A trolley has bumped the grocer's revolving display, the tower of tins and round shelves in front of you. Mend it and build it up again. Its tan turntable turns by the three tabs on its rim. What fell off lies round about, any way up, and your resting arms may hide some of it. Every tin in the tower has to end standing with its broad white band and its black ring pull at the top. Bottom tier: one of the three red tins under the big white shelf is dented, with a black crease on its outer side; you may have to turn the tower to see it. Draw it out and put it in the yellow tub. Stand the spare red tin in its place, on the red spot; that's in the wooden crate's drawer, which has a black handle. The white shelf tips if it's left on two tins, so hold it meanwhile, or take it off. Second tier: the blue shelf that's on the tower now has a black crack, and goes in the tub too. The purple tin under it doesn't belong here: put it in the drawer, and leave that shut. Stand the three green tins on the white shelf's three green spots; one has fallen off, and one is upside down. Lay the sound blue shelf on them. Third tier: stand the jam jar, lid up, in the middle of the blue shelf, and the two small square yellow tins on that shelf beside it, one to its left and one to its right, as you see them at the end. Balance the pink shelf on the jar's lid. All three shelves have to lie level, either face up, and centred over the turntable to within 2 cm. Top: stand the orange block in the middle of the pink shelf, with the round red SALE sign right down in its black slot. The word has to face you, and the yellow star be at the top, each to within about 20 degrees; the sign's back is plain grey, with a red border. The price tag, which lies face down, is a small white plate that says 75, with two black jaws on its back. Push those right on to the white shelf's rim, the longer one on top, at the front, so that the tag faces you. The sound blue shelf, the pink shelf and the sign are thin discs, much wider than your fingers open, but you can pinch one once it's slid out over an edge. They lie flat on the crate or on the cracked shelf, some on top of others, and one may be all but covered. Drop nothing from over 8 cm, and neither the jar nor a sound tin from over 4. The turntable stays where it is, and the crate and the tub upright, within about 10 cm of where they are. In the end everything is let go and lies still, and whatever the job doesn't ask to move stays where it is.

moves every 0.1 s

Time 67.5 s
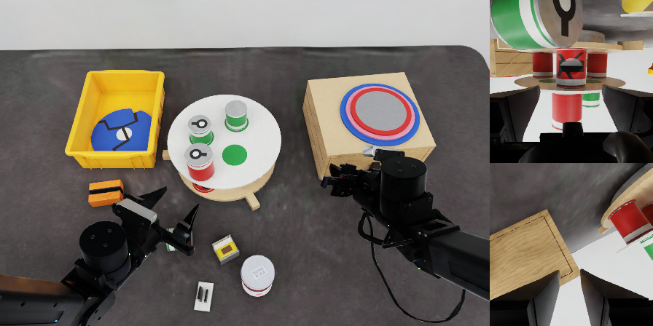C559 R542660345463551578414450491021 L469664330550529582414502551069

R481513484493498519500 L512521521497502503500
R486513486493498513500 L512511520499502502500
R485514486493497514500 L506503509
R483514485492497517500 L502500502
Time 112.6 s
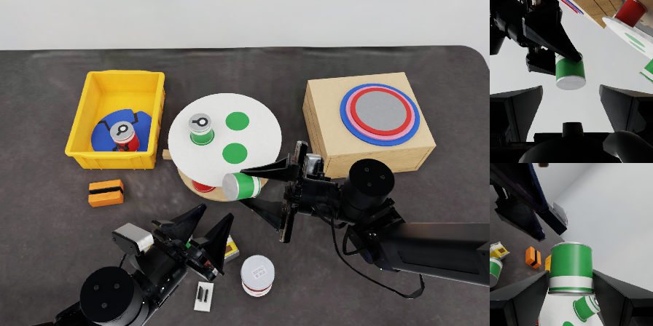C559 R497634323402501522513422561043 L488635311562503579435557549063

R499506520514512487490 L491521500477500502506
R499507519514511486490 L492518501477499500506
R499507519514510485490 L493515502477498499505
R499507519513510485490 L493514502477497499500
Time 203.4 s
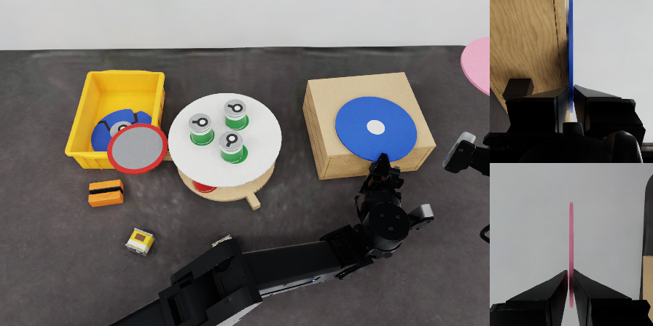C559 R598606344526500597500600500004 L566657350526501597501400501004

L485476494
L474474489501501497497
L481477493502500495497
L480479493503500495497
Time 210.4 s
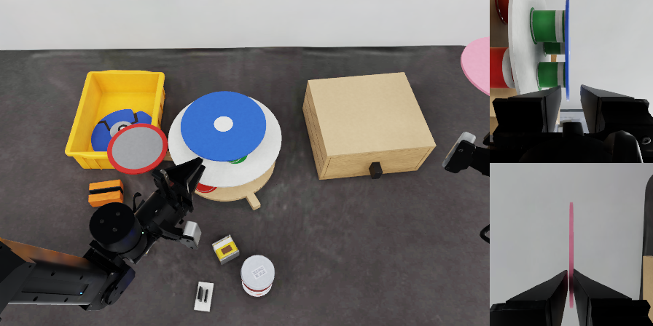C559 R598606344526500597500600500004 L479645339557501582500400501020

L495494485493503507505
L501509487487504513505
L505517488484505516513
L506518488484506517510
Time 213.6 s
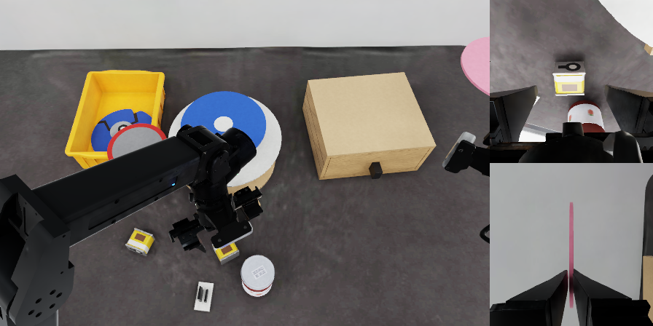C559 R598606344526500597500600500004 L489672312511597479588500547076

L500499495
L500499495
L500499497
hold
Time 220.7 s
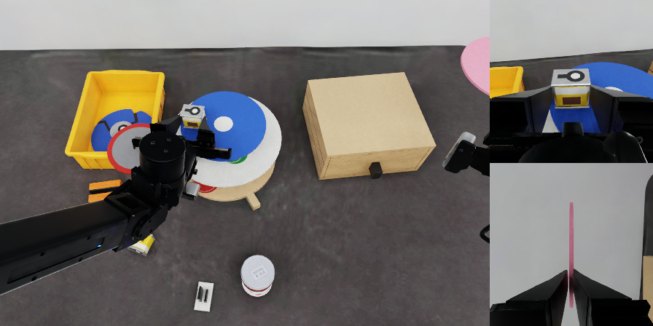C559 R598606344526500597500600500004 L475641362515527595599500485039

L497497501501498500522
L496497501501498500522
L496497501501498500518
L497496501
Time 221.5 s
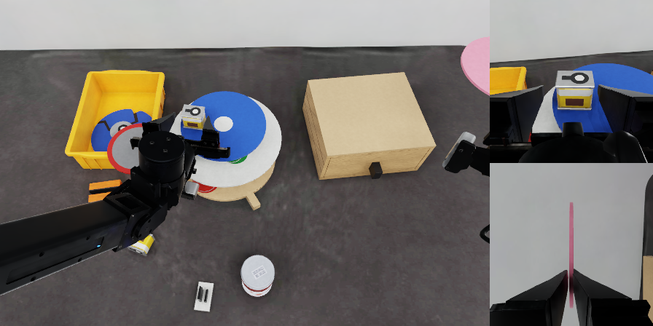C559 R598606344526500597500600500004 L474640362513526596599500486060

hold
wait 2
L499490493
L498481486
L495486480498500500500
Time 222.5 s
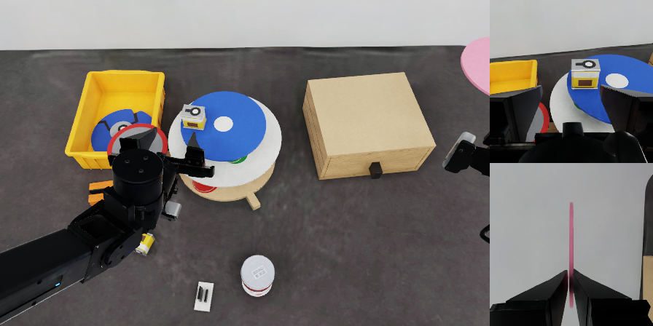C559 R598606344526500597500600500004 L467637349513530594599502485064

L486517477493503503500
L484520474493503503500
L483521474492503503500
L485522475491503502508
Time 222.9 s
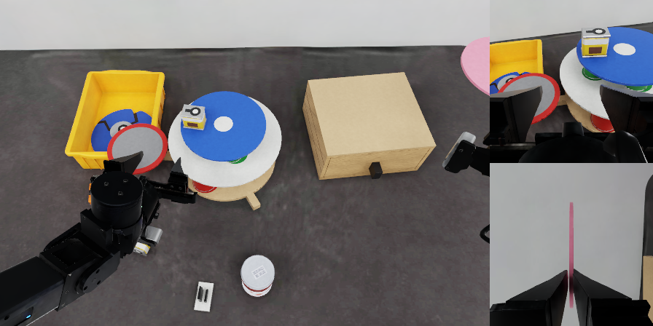C559 R598606344526500597500600500004 L461643339515538591598504482066

L485524474491504502508
L485525474491504503500
L486525474490504503500
L487527474489504503500
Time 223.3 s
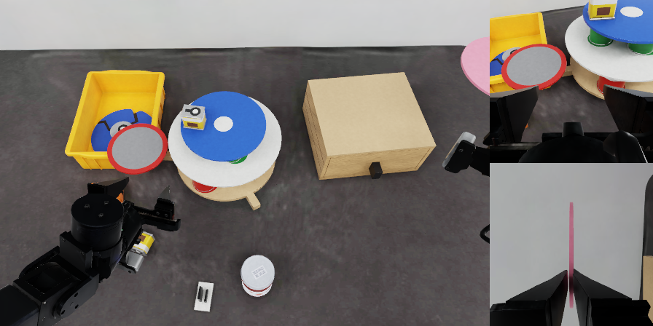C559 R598606344526500597500600500004 L455650330517548586598504479072

L488527475489503502500
L488529475489504502500
L489528475489504502500
L490527476489504502500
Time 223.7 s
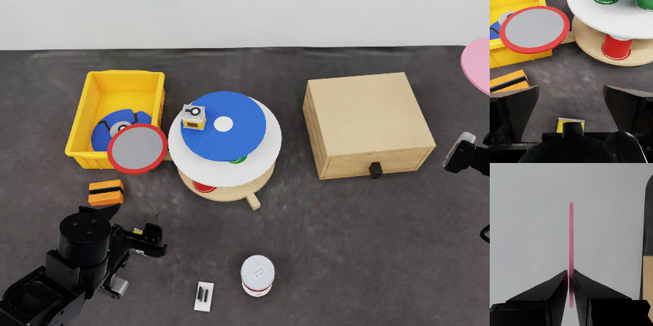C559 R598606344526500597500600500004 L450660321518558579597503475072

L494518484492503501500
L495515486493502501500
L496514487494502500500
L495515487494502500500
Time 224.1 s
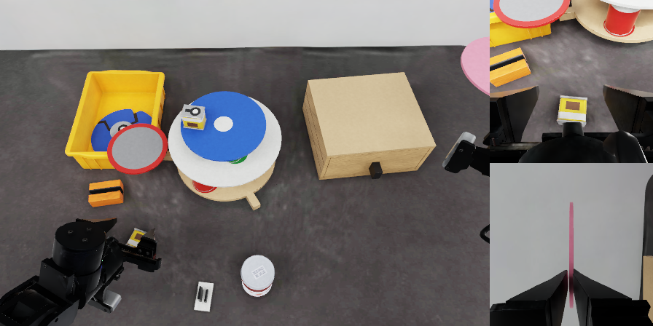C559 R598606344526500597500600500004 L448665317519564574596502473072

L497512489494502500500
L498510490495502500500
L498509491496502500500
L497508492496501501500
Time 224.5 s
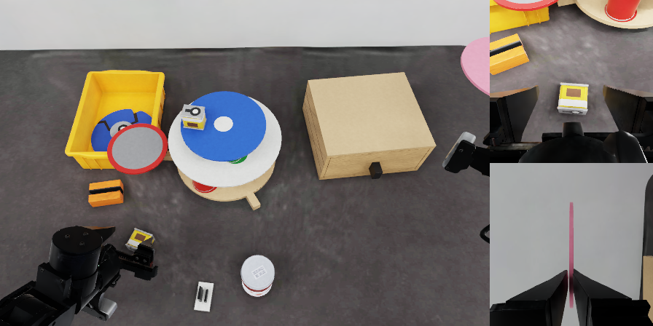C559 R598606344526500597500600500004 L447668314520568571596501472072

L498508493496501501500
L498508492496501500500
L498507493497502500500
L499505495
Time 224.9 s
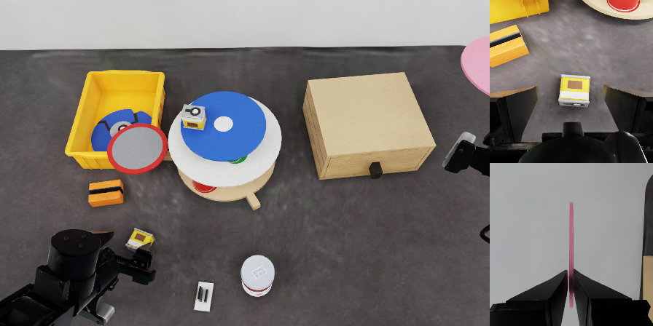C559 R598606344526500597500600500004 L446670312520569569596500472072

L500503497
L501502497
L501502497
L501502497
L501502497
L501502498
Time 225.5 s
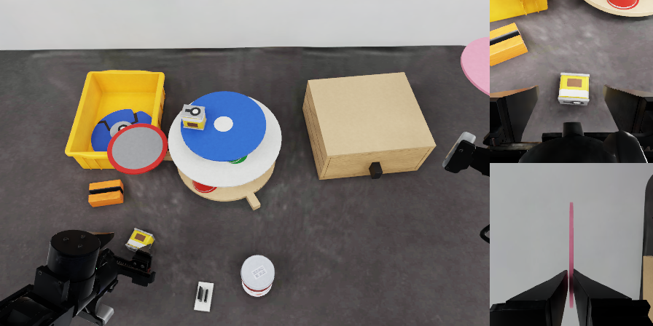C559 R598606344526500597500600500004 L446671312520570568596500471072

hold
hold
hold
L501507502
L501513504
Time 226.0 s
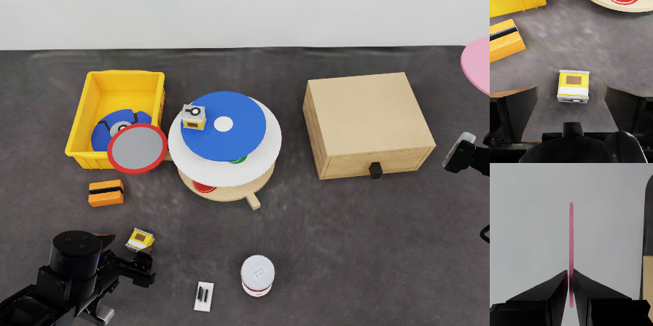C559 R598606344526500597500600500004 L446673312520571567596500471072

L502512506
L502504507
L502502506
L501504505
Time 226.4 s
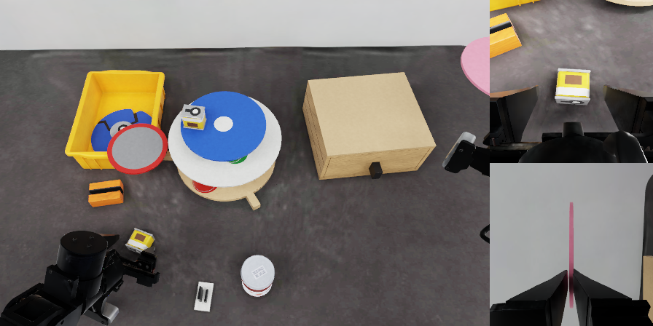C559 R598606344526500597500600500004 L446676313521571567596500471072

L501506505
L501505505
L501504505
L501504505
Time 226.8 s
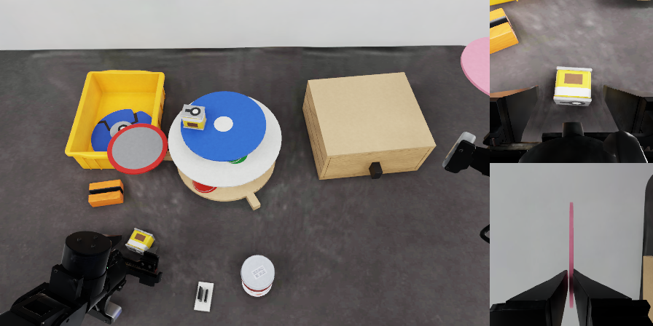C559 R598606344526500597500600500004 L447679314521571567596500471072

L501502504
L501499503501499500460
L500499502501499500460
L500499502501499500460
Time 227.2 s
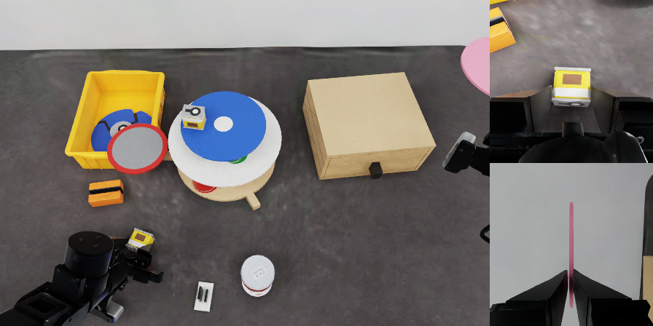C559 R598606344526500597500600500004 L447680314521571567595500470040

L499498502501499500461
L499498502501499500461
L499499502501499500461
L499499502
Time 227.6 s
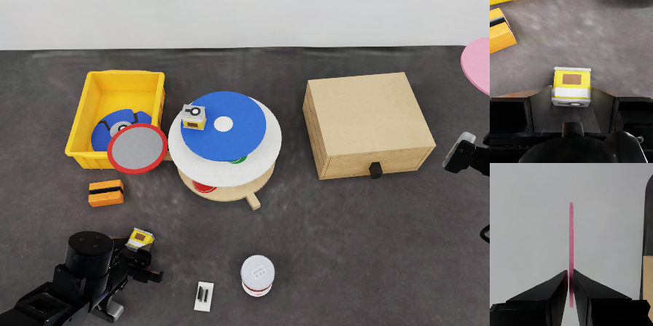C559 R598606344526500597500600500004 L447680314521571567595501470040

L500498502
hold
hold
L501486501499499498490
L502473502499498496490
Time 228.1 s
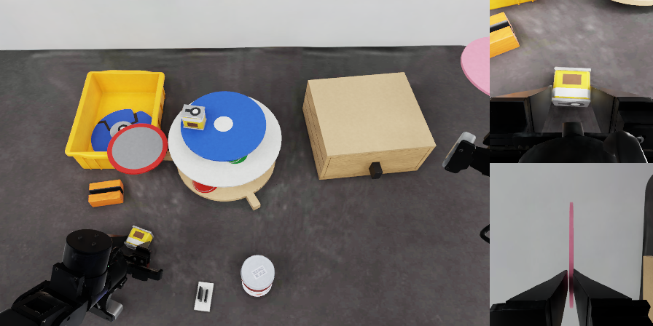C559 R598606344526500597500600500004 L447676315520570569596499472040

L506473503496494491490
L510482501492491487490
L512486502490490484490
L513486503491489483490
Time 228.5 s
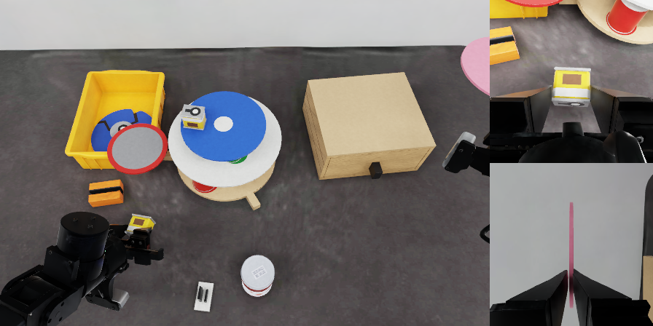C559 R598606344526500597500600500004 L450668317524571567597483484040

L513487504491488483490
L513487504491488483490
L513487504490488483490
L513488504490489482490
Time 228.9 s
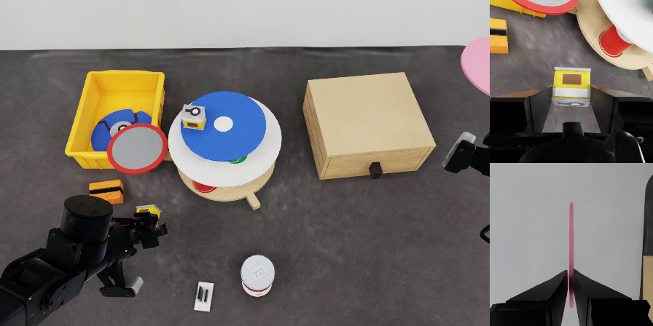C559 R598606344526500597500600500004 L454662320528572564593463502040

L514488504490489483490
L514487504490488483490
L514486504490488483490
L514487503489488483490
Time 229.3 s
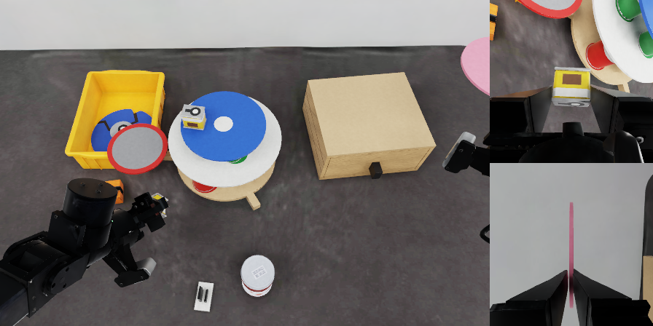C559 R598606344526500597500600500004 L458657322532572561582446521040

L514487503489488483490
L514487503489488483490
L514487504489489483490
L515486504488489483490
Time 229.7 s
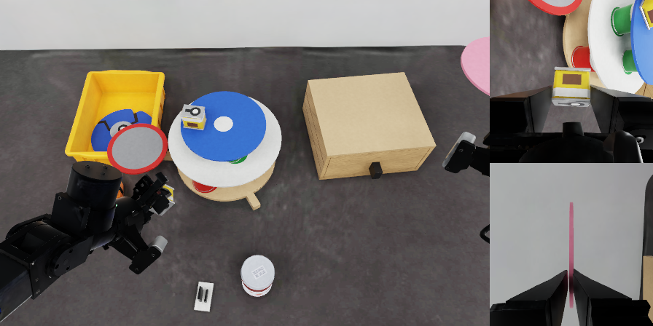C559 R598606344526500597500600500004 L462653325537573558565436540040

L515486504488488484490
L514486503488488484490
L514487503487488484490
L515487503487489484490
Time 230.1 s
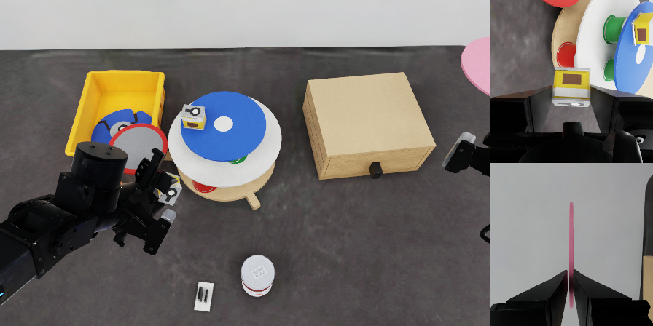C559 R598606344526500597500600500004 L467648327541573555545432558040

L515486503487489484490
L515486503486489484490
L515486503486488485490
L515487503486488485490
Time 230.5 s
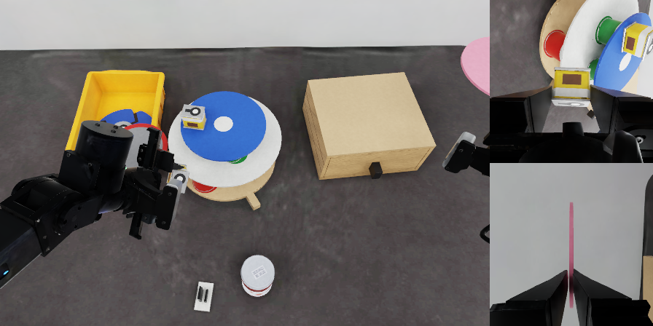C559 R598606344526500597500600500004 L471643330545574551522436573040

L515487503486488485490
L515487503486489485490
L517487505486489485490
L518488507485489486490
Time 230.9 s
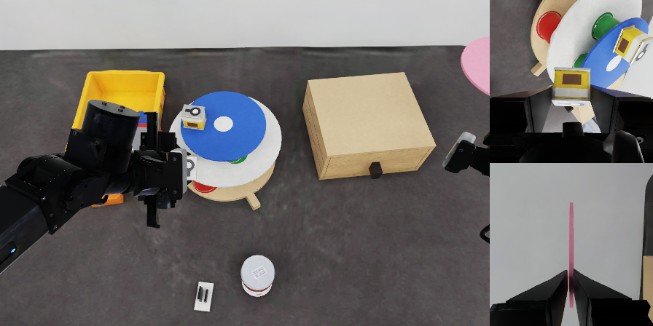C559 R598606344526500597500600500004 L476638333549573547500446584040

L521489511485489486490
L522490513485489486490
L525492517485489486490
L526492519485488486490
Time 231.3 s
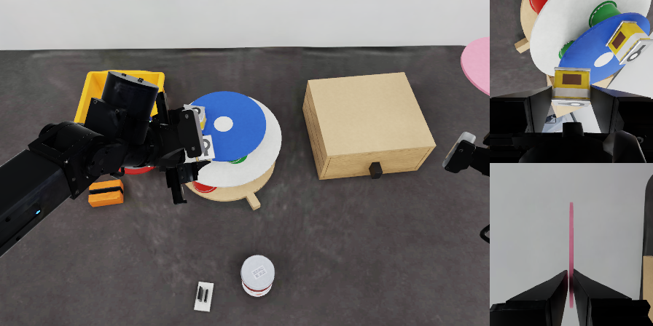C559 R598606344526500597500600500004 L483635340553573543478462590040

L528495522485489487490
L529496524485490488490
L523498518489493491490
L523499517489494491490
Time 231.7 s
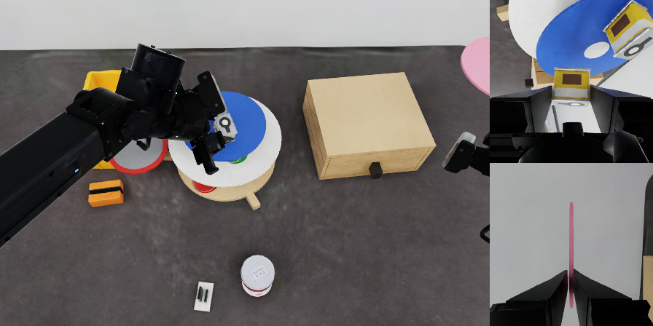C559 R598606344526500597500600500004 L492634350556572540463479590040

L526499521488493491490
L525500520489494491490
L521502516490494493490
L519502515491495493490
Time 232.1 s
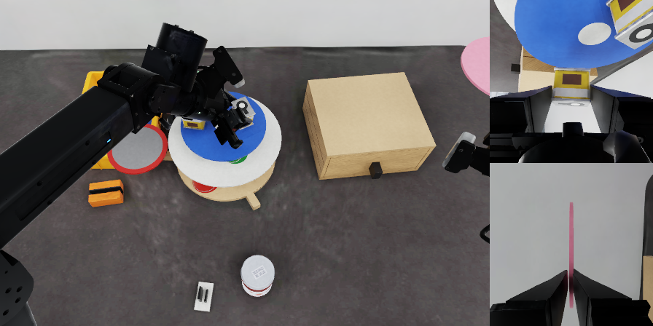C559 R598606344526500597500600500004 L499634358559572538453492588040

L518502513492496494490
L512502506494499496490
L507507500497500497490
L505510498
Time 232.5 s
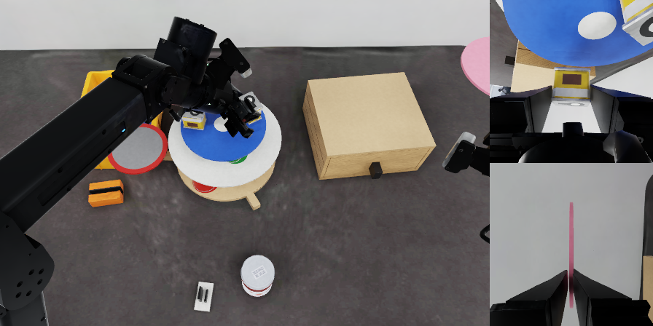C559 R598606344526500597500600500004 L502636361559572536449499586040

L505511499
L505508500
L505506500
L505506499
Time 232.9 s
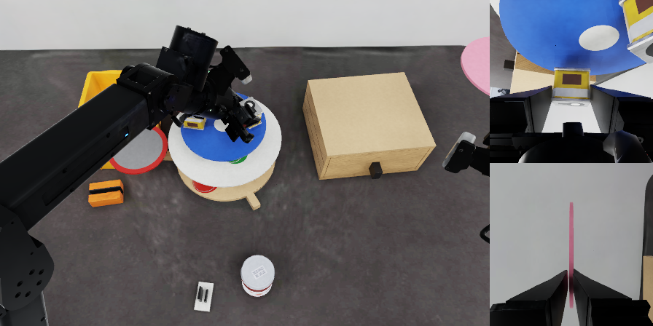C559 R598606344526500597500600500004 L502639362560571537449499586040

L505507499
L504509499
L504507499
L504504499
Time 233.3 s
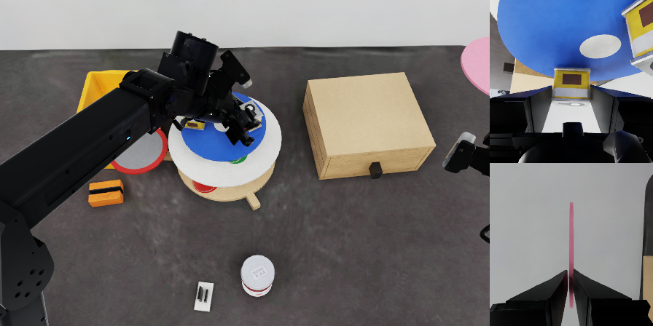C559 R598606344526500597500600500004 L502641362560571537449499586040

L504502499
L504502499498502499521
L504502499498502499521
L503501499499501499518
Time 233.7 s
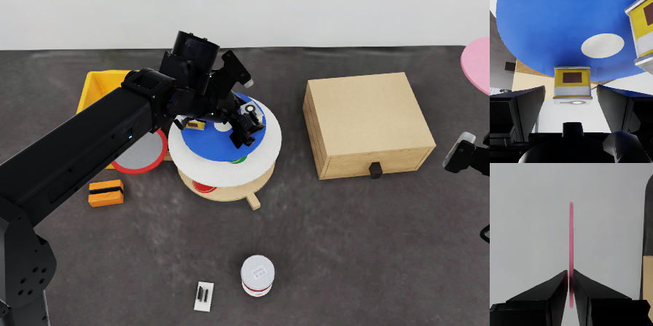C559 R598606344526500597500600500004 L503641362561571535450500586058

hold
hold
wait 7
L496489497
L492478494
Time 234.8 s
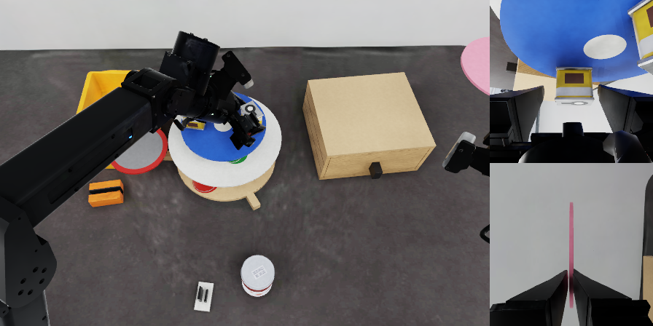C559 R598606344526500597500600500004 L503641361561571535450501587060

L491475486500501500500
L492479480501502500500
L495492469500504500509
L497502462500506501509
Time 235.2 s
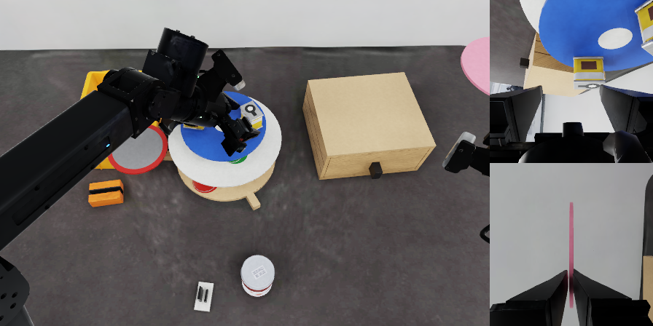C559 R598606344526500597500600500004 L500634352562572532452502588066

L499501464501506500505
L500501466502506499508
L500503466502505499508
L501505465501505500500
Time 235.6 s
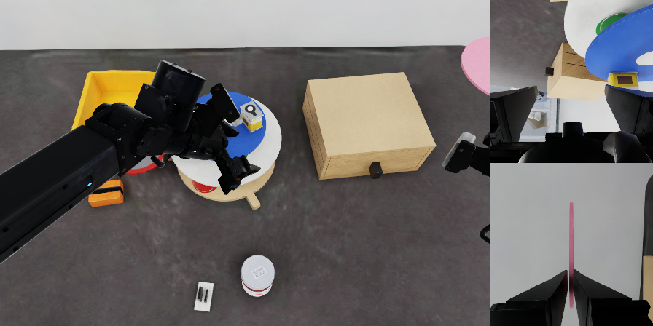C559 R598606344526500597500600500004 L500637337564572527459502591076

L501506465501505500507
L500509466502505500506
L499510466502505500500
L499512468502504499506
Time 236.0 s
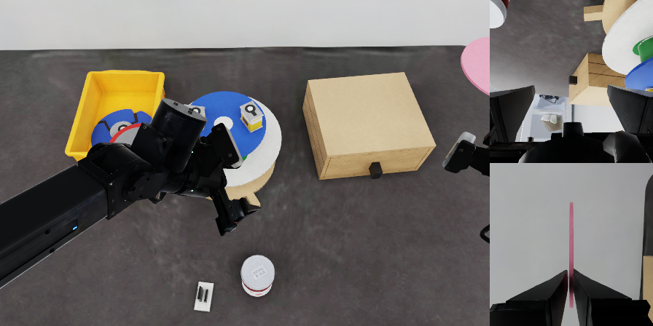C559 R598606344526500597500600500004 L500642322566572522466502594083

L499513469502504499506
L500514470502504500500
L500514470502503500500
L500516471502503500500
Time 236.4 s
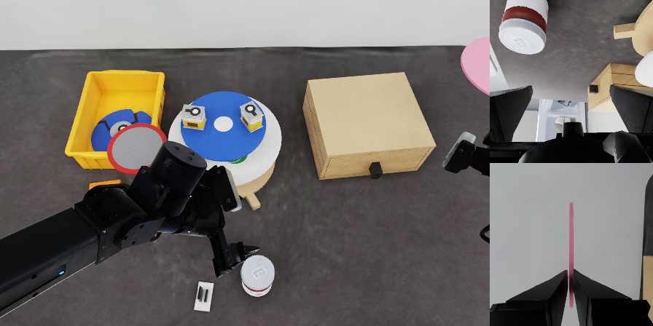C559 R598606344526500597500600500004 L500648309567572518472502596087

L500515474502503499500
L500508485
L500506488
L500506488502500499500
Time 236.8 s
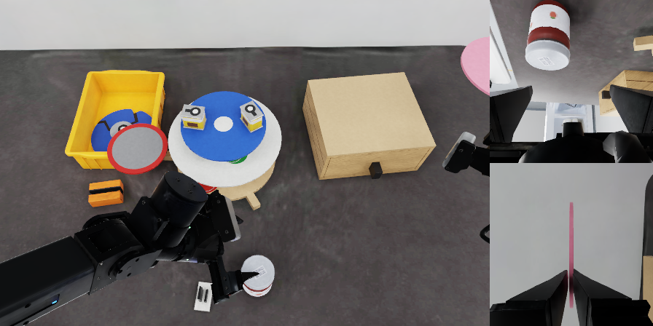C559 R598606344526500597500600500004 L500653302568571516475502597087

L499507488501501500500
L499504492
L499503493502500500500
L499502495
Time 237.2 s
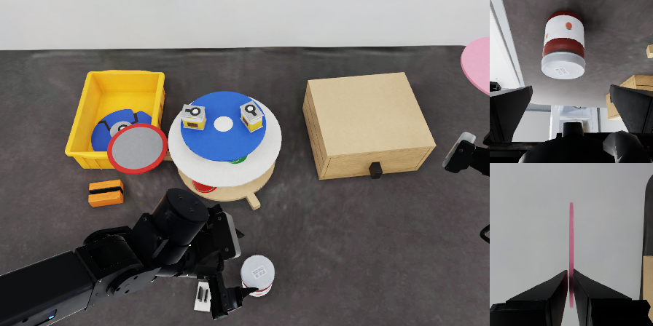C559 R598606344526500597500600500004 L500656297568572515477502597087

L499502496502500499500
L499502496
L500502496502500500500
L500501496
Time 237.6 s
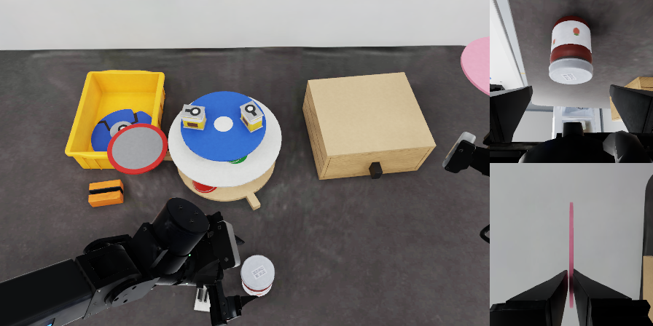C559 R598606344526500597500600500004 L500657294569571514479501598087

hold
L499499501
L499498503
L499498502
L499498502
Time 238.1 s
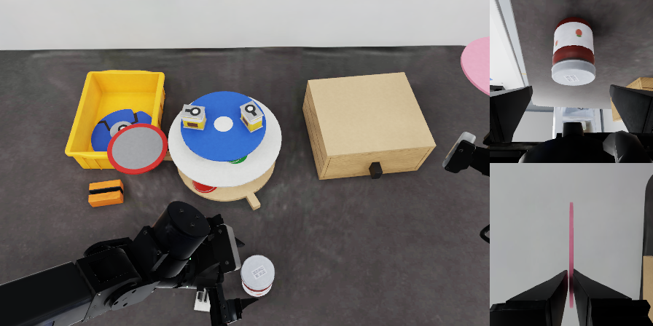C559 R598606344526500597500600500004 L500658294568572514479501598087

L499498502
L499499502
hold
hold
L504509502500501499500
